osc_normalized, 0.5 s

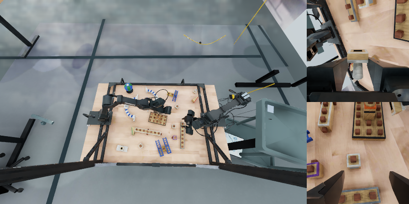R -50 -210 119, 14 64 -75, 98 -21 0, 54. L 35 -98 124, -4 -79 -62, 31 58 -76, 31. Camera -290 22 1046, 41 1 -91, 2 -100 0

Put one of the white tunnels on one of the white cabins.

[0.000, 0.000, 0.000, 0.000, 0.000, 0.000, -0.39, -0.135, -0.084, -0.021, -0.183, -0.428, -0.317, 1.00]
